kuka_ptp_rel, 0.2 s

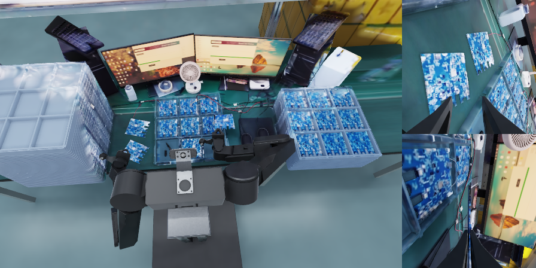R joints -48 44 103 -113 28 -17 82, 399 -177 116, 94 -10 -31, 32 3 95, 3. L joints -19 -16 18 134 62 54 -45, 292 344 122, 79 2 -61, 55 -44 71, 35. Camera -198 -47 1250, 46 -2 -89, -7 -100 -1

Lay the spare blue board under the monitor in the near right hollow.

R: PTP_REL {A1 5.59, A2 -2.70, A3 -1.57, A4 -4.73, A5 5.18, A6 4.83, A7 6.83}
R: GRIP(0.0)
L: GRIP(34.4)
